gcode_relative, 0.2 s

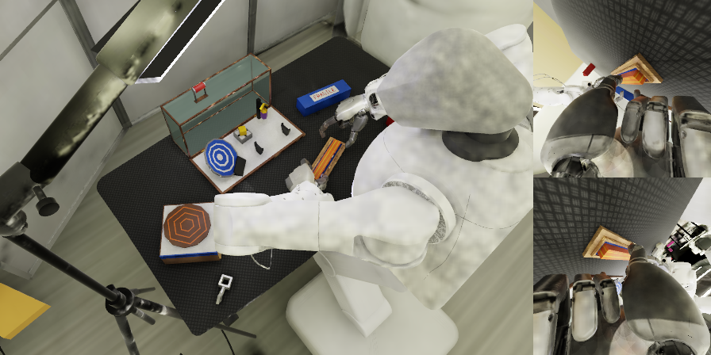R 374 -113 44, -19 46 -86, -95 -32 4, 74, tips -51 -55 202, -48 -141 202, -18 -77 99, 1 -78 93, 19 -85 82. L 321 39 43, 5 -65 -76, 98 18 -8, 38, tips -49 75 198, -48 121 199, -21 74 101, -1 77 95, 18 83 84. Camera -48 557 1043, 40 -33 -86, -64 -76 0

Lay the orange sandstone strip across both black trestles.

T1 G91 G1 X-0.7 Y-0.4 Z-1.0 A0.0 B0.0 C0.0 S39.7
T1 M100 (thumb) 5.0 -10.9 -0.5
T1 M100 (index) 4.9 12.2 -0.1
T2 G91 G1 X0.0 Y0.0 Z-1.1 A0.0 B0.0 C0.0 S39.7
